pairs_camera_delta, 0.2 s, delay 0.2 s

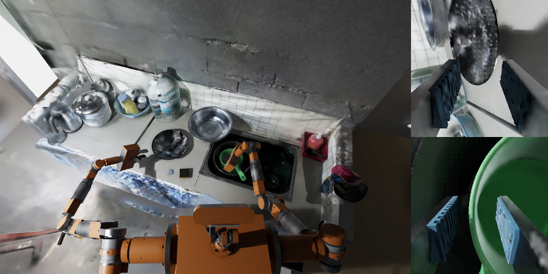R 143 183 1498, -26 47 84, 43 -72 54, 32. L -376 102 1420, 61 -13 78, -42 78 46, 34. Camera 1493, -2 -56 -83

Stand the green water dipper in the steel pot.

R: position x=+16 y=-31 z=-54 rotation rx=+0.6 ry=+0.0 rz=+0.0 grip=-1 | L: position x=+0 y=+0 z=+0 grip=-1
